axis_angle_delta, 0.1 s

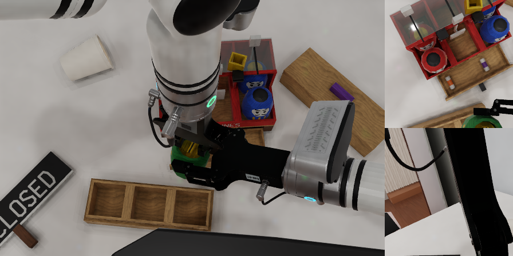R 290 6 195, 39 84 -39, 83 -50 -24, 52. L 292 6 225, -1 -1 -100, -47 -88 2, 26. Camera 105 21 764, 36 -3 -93, -8 -100 0

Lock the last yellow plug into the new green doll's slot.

right position: 0.1 -0.1 0.1; rotation: 0.53 0.77 -0.36 25.2; gripper: 1.1
left position: 0.4 0.9 1.9; rotation: -0.49 0.13 -0.86 12.7; gripper: 6.4
